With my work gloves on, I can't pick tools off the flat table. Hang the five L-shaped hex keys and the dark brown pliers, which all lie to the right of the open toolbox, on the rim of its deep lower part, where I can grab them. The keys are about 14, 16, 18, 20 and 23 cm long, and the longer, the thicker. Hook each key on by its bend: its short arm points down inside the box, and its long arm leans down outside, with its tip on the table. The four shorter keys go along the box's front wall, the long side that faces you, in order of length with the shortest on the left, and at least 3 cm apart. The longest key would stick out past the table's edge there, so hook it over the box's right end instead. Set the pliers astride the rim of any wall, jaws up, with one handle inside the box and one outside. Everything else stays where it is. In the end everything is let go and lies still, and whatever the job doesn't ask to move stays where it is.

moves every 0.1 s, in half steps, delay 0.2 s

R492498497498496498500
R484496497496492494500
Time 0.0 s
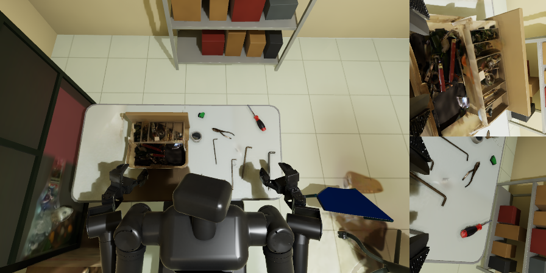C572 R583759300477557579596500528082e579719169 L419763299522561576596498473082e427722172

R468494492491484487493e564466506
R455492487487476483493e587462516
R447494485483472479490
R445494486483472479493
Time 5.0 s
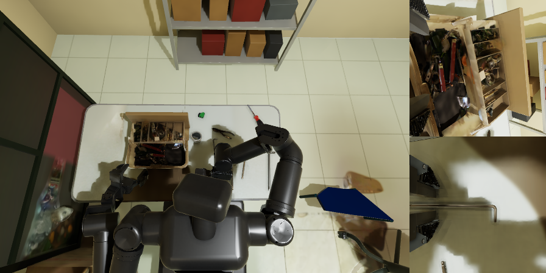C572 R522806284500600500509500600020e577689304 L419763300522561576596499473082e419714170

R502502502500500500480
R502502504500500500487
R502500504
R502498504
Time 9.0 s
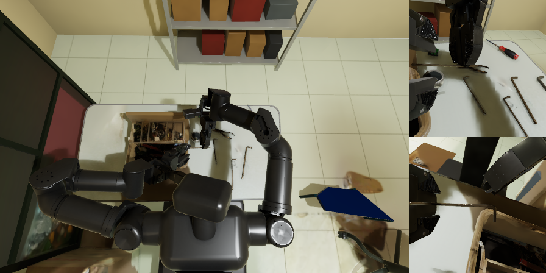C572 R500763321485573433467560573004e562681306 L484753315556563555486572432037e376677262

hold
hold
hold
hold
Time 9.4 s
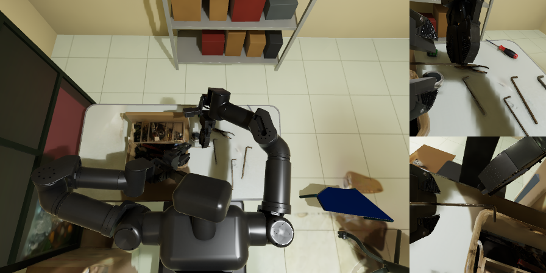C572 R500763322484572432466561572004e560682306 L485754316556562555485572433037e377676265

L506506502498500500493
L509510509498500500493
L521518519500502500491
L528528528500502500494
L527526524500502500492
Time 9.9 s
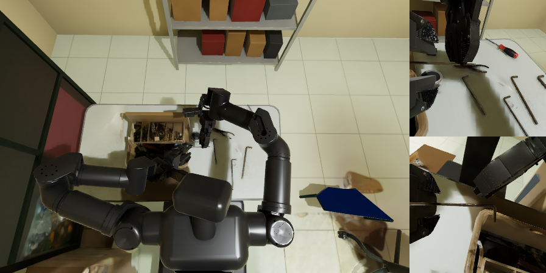C572 R500763322485572432466561572004e560682306 L486755317556563554485572432031e379676268

L523520518500500500494
L513512509500500500495
L504506502
L500500502500500500478
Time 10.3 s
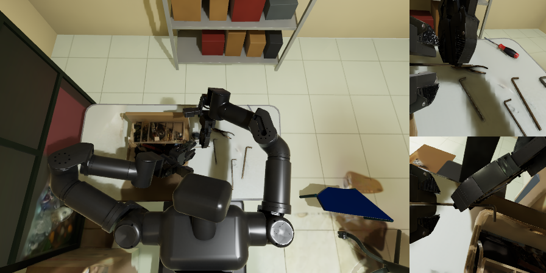C572 R500763322485572432466561572004e560682306 L491760321556563554485572432023e384677277

L500500500500500500478
L500500500500500500486
hold
hold
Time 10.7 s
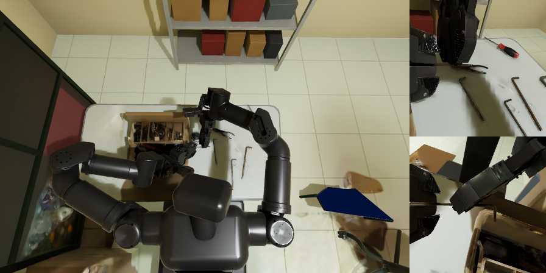C572 R500763322485572432466561572004e560682306 L491760322556563554485572432004e385677278

hold
R500500500500500500516
R500500500500500500516
R500500500500500500513
R500500500500500500506
hold
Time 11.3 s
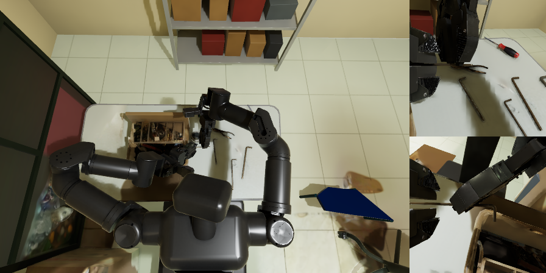C572 R500763322485572432466561572015e560682306 L491760322556563554485572432003e385677278

hold
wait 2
R501490508
R503480518
R508470533504496502500 L490500495498504504498e497482492
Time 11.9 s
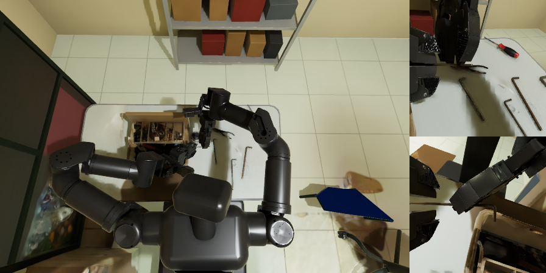C572 R500762322485572432466561572018e560682306 L491760322556563554485572432004e384677277

R513462543506492502500 L480500493497508508498e487476479
R514484529512484505500 L455500487497516514498
R513508513516478507500 L437500478497524518498
R510510501508484505500 L455498489499514512498
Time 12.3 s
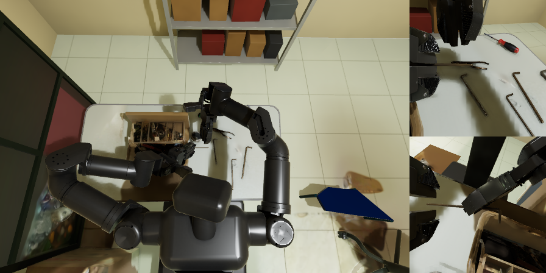C572 R502757327487573433461558571018e559681306 L488760320556566550478570432003e383674274

R510514497510484505505 L454498493497512512498
R514524495516476507505 L441502480495520518498
R512520493510480505500 L447498491499514514498
R512520493510480505500 L448496491499516512498
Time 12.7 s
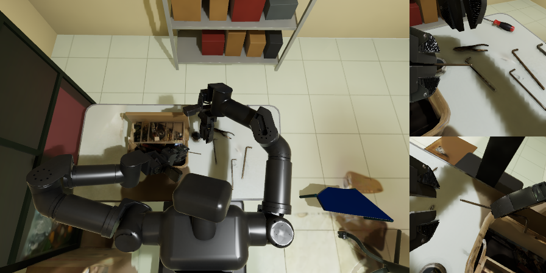C572 R504760328493579439449550570020e561680306 L478761315555574539460564434003e375672260

R514526495516476507500 L439498482495522518498
R512518493510480507500 L450496493499516512498e499460478
R512518493510480507500 L446496495499516514498
R514526495516476507500 L435500482495522520498
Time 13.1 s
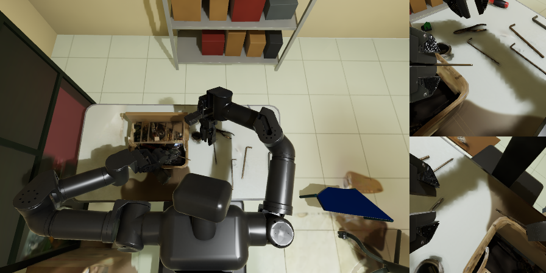C572 R506765327499584445436541565023e565679306 L467761311552581529445557439004e371672247

R512518493512480505500 L445500488497516516498
R510516493510480505505 L445500486497516516498
R514524495514476507505 L437502478495524520498
R512520493510480507500 L447502487497518516498
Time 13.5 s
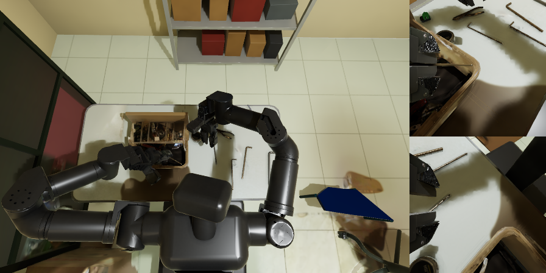C572 R508769326503588453425533557023e568679306 L457761307546586520431549446004e374659247

R512518493510480507500 L447500487497516516498
R514524495516476507500 L437500478495522518498
R512520493512480505500e524510496 L447500487497518516498
R511518491510480505500e524514496 L447502487497518516498
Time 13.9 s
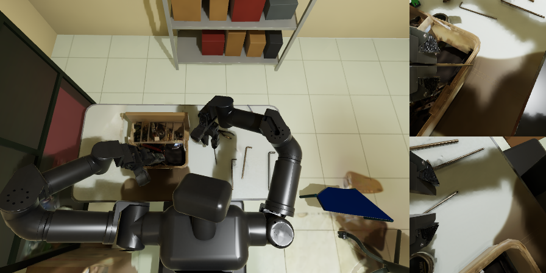C572 R511774325505593462415524546027e571678305 L445762303538592511418538457004e377651247

R509524491511476509500 L437502478495522518498
R507518488510480507500 L447502487497516516498
R511520489510480507505 L449502485497518516498
R512524493513474509505 L437502476495524520498
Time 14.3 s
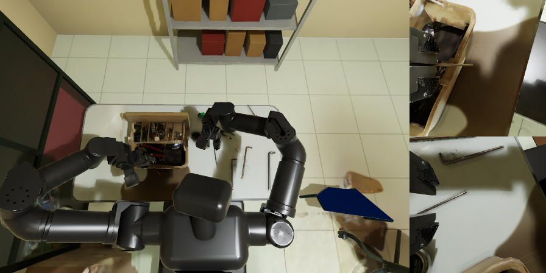C572 R513778324507596472407517534027e576680304 L434762299528596503409527468004e379646247

R514518493510482505500 L449500485495518516498
R513518491510482505500 L451508485495516514498
R512522495514476507500 L439518478495522518498
R513520491510480505500 L449516481497518516498
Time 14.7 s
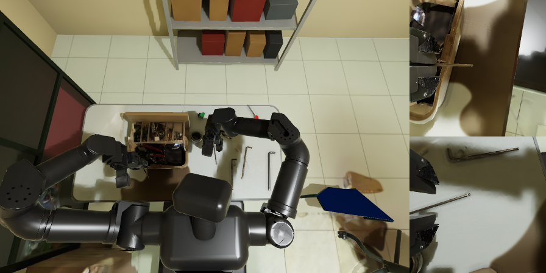C572 R515783323506598482403510520031e579679303 L423763295516599497403516481004e381643248

R511516491510482505500 L463532486497514512498
R510518495512480507500 L465552486495512510498
R511518491510482507500 L469556484495512508498
R509512493506488504500 L479538489498508506498
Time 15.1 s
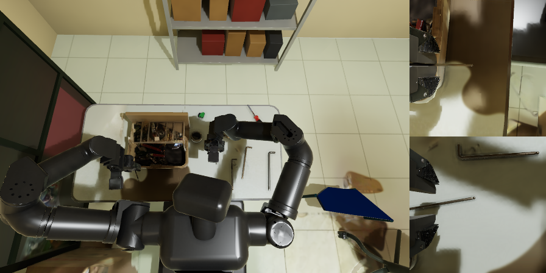C572 R517787322504600491400505505032e583679302 L413768292505600494400505494004e381644250

R506508494504492502506 L490532495
R506508498504492502506 L494534500500502502498
R504506496504492502500 L496532498
R504506496502494502500 L498526498
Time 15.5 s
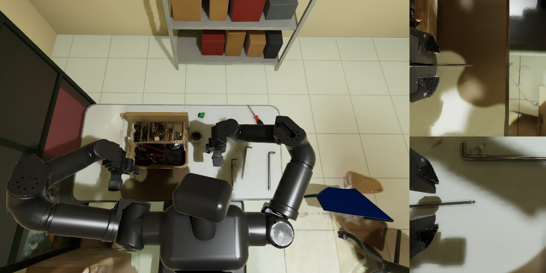C572 R518790321502600497400502496034e585679302 L409777290501600492400501499004e379650254

R504504498502496502500 L496520498
R504504500 L496516498500500502498
R504502498502498500500 L498514500
R502502500 L500512500
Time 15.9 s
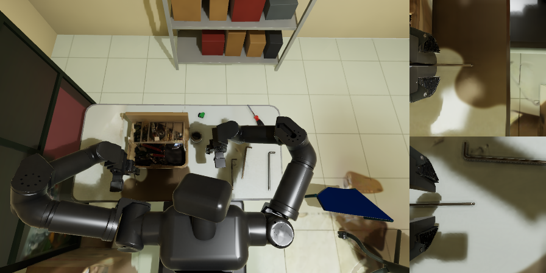C572 R519791321501600498400501492037e586679301 L409782290501600492400501499004e378654255

L500510500
R502502500502498502500 L500510500
L498510502
L498508502
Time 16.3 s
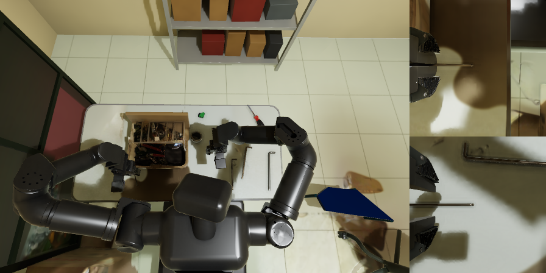C572 R519791321501600499400501490037e586680301 L409784290500600492400500499004e378655256

L500504502
hold
hold
hold
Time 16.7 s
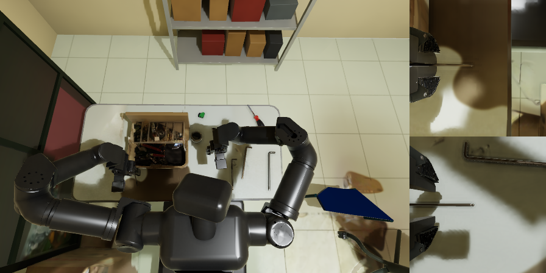C572 R519791320500600500401500490037e587680301 L408785290500600492400500500004e377657256

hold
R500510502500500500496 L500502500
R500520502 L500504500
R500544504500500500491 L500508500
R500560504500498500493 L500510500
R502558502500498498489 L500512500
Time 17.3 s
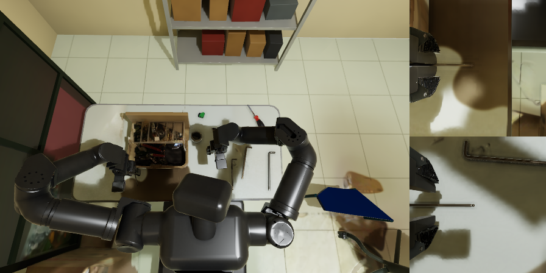C572 R519794321500600500401500490034e586681301 L408786290500600492400500499004e377657257

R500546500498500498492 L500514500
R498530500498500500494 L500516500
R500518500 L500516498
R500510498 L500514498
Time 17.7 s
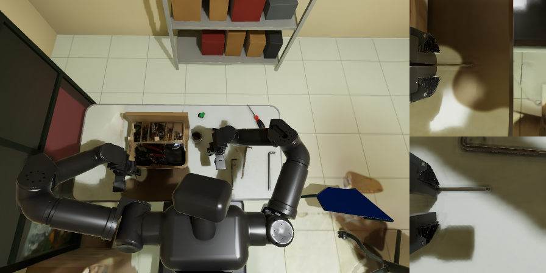C572 R519804322500600500401500489024e583686302 L408788290500600492400500499004e377659257

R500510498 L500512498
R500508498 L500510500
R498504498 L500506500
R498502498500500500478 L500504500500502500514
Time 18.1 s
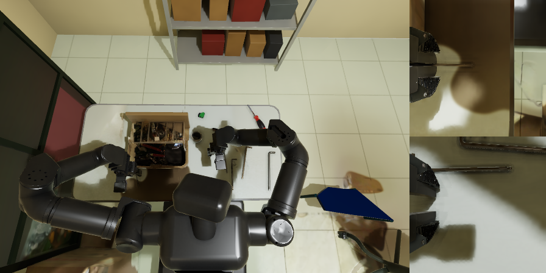C572 R519806322500600500401500489022e582688302 L409791290500600492400500499004e376661258

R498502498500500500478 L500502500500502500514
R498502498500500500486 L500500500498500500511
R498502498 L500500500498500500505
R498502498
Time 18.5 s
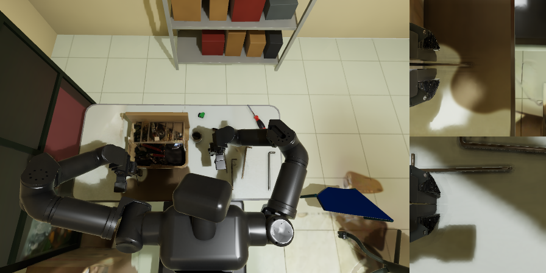C572 R519806322500600500401500489001e582688302 L408791290500600492400500500013e376662258

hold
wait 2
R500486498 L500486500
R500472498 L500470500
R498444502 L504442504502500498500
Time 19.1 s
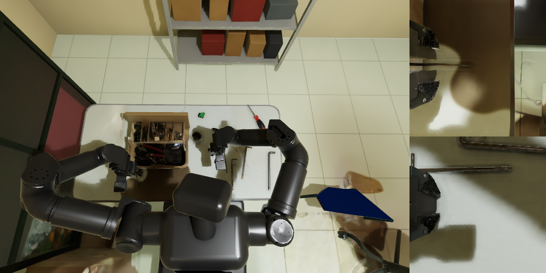C572 R519806322500600500401500489000e582687302 L408791290500600491400500500016e377661259

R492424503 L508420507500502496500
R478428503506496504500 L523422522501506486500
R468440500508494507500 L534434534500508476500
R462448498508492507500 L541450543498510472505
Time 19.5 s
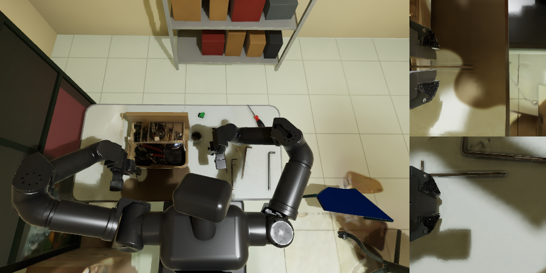C572 R518795321500600500401500489000e585682302 L410779290503599490400503501016e378654256

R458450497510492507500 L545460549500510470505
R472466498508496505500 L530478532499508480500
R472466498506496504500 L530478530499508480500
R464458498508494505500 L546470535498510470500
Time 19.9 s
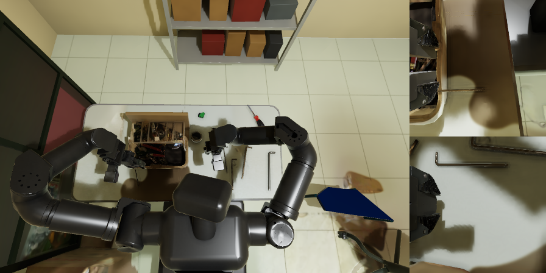C572 R511786320495600505401496484000e585677301 L419769298522597488403523508020e379652257

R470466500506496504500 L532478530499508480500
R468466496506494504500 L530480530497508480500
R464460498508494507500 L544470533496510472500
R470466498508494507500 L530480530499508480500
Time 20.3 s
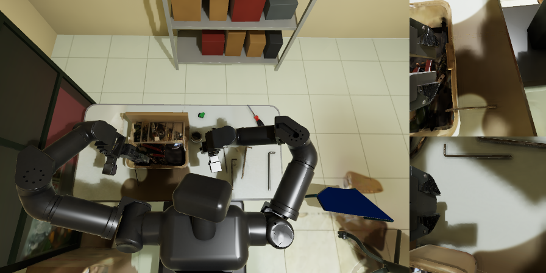C572 R506780319492599509402494481000e585675301 L426764303538591485409540513020e380655262

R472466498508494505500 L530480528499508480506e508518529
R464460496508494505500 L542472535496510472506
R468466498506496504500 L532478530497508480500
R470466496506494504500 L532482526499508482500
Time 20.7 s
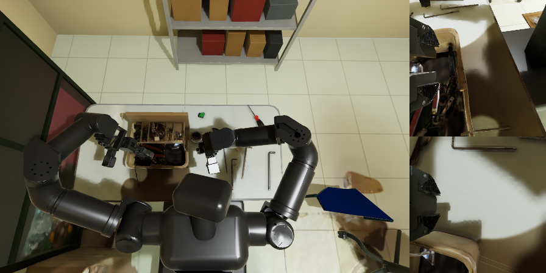C572 R500773319488598513403491477000e584672302 L434758309553582480419557518023e383657268

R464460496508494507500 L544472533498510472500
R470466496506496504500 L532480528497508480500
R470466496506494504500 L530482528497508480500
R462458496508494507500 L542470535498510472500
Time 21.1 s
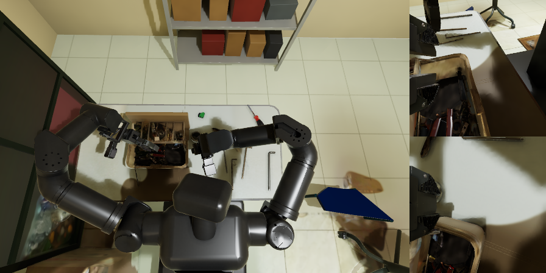C572 R493767318484597516404489473000e582670302 L442753316565571475432570522026e387659276

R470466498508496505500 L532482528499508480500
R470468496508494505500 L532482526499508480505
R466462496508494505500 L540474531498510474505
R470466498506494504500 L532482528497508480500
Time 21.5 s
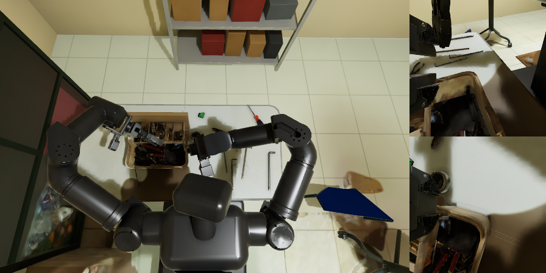C572 R487761317480596520406487469000e580667302 L449747321575559469446581524026e392661283

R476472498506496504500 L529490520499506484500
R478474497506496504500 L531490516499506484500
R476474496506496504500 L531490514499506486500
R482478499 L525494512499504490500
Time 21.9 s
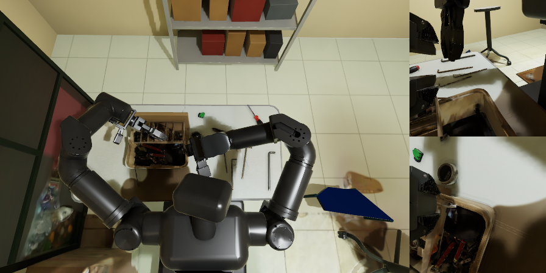C572 R482755316476594523407485466000e578665302 L456743326581546464461588525030e397664289

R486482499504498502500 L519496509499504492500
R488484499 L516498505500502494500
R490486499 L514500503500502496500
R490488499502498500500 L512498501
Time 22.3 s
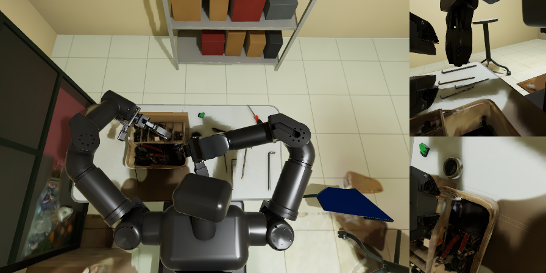C572 R479751316474593525408484464000e577664302 L461741328583540461468591526030e401667292

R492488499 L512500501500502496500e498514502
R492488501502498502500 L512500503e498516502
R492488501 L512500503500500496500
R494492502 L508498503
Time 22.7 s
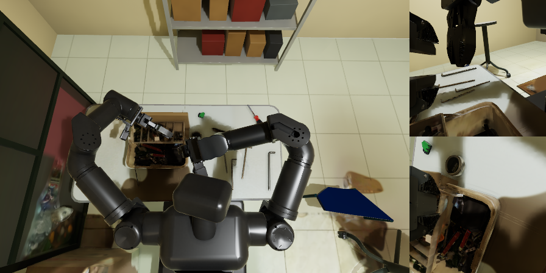C572 R477750315473593525409484463000e576663302 L463741328583538460471592526030e402668293

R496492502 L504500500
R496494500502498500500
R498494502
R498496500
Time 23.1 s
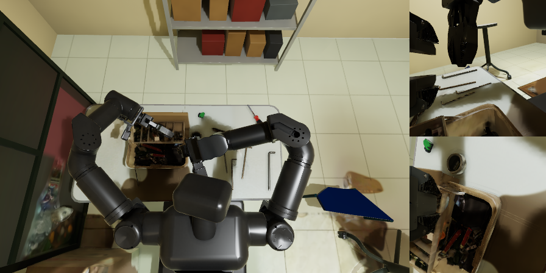C572 R476749315473593525409483462000e576663302 L464741328584537460472592526030e401669293

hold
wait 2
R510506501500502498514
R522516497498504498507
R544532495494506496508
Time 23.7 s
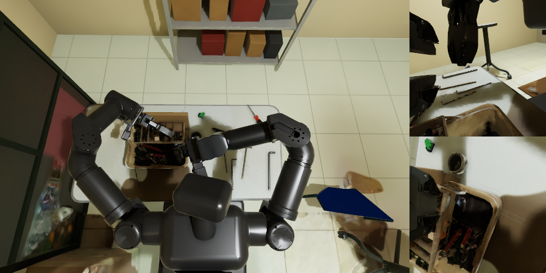C572 R476748315473593526409484462001e576663302 L465741329584537460472592526030e401669293

R559544494490508493500
R557542494491508491500
R557542492491506491505
R561544490490508493500
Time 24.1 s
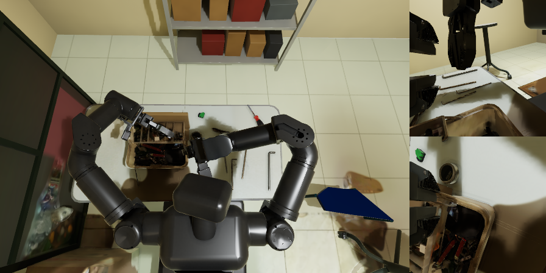C572 R484754315476594523407485466008e581665301 L465741329584537460472592526030e401669293

R563548490490508493500
R539532492494504496500
R539532492494506496505
R553538491492508493505
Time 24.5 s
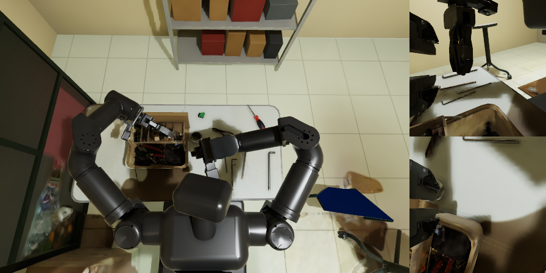C572 R495762313482597519405488471012e587668300 L465741329584537460472592526030e401669293

R565548490491508491500
R540530495492504495500
R539530492492506495505
R550538495492508493505
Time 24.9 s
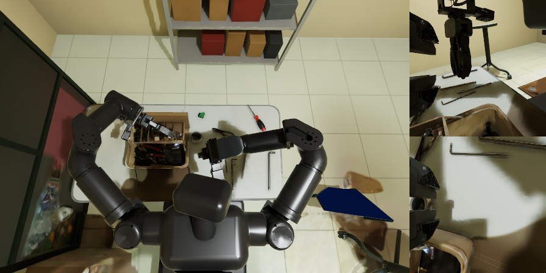C572 R505769312487598515403491476017e591670298 L465741329584537460472592526030e401669293

R565548492491508491500
R542530495494506496500
R540530495494506496505
R551538493492508493505
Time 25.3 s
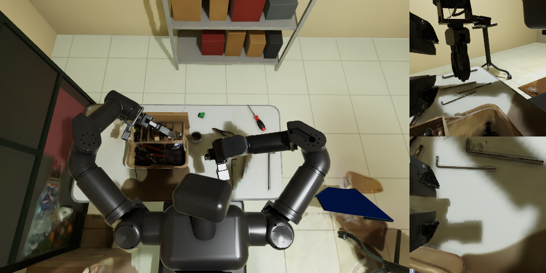C572 R514776311491599511402493480021e596673296 L465741329584537460472592526030e401669293

R561546490491508491500
R540532495492506495500
R534526494494506496505
R536526496494506496505
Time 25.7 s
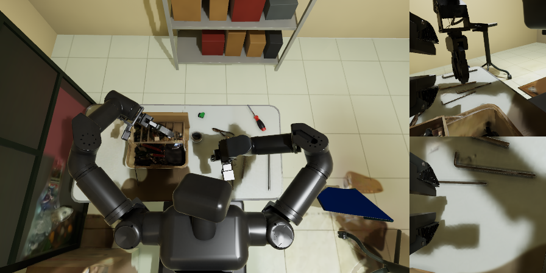C572 R523782310495600507401496484025e599675294 L465741329584537460472592526030e401669293

R536526494494504496500
R528520496496504496500
R522518495
R520514497496504498500
